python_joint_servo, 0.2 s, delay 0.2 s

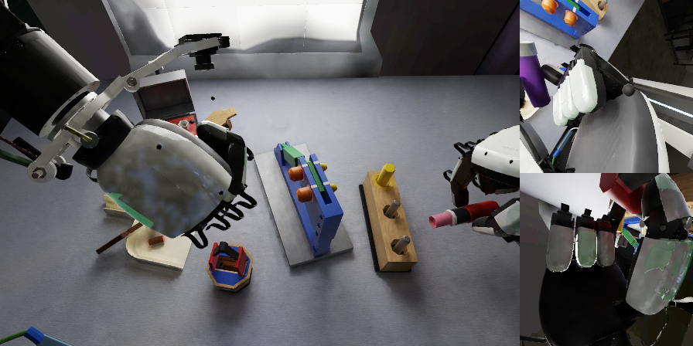R joints -58 -38 52 13 30 -56, 372 -263 80, -22 66 -72, -97 -24 8, 22, tips 47 95 69, 48 47 72, 23 73 8, 36 71 -7, 49 71 -22. L joints -3 -54 59 134 -80 24, 388 100 202, 47 4 -88, -65 -66 -38, 20, tips 28 -96 75, 28 -48 77, 18 -73 13, 35 -70 1, 50 -70 -13. Camera 166 30 500, 57 2 -82, -2 -100 -4
right.servo_j([-1.016, -0.666, 0.912, 0.223, 0.515, -0.978])
right.gripper.move(0.022)
right.move_thumb(0.047, 0.095, 0.069)
right.move_index(0.048, 0.047, 0.072)
right.move_middle(0.023, 0.073, 0.008)
right.move_ring(0.036, 0.071, -0.007)
right.move_little(0.049, 0.071, -0.022)
left.servo_j([-0.046, -0.937, 1.034, 2.342, -1.399, 0.412])
left.gripper.move(0.020)
left.move_thumb(0.028, -0.096, 0.075)
left.move_index(0.028, -0.048, 0.077)
left.move_middle(0.018, -0.073, 0.013)
left.move_ring(0.035, -0.070, 0.001)
left.move_little(0.050, -0.070, -0.013)

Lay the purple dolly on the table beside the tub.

right.servo_j([-1.000, -0.708, 0.997, 0.200, 0.440, -0.948])
right.gripper.move(0.000)
right.move_thumb(0.047, 0.096, 0.069)
left.servo_j([0.077, -0.842, 1.044, 2.225, -1.381, 0.476])
left.gripper.move(0.000)
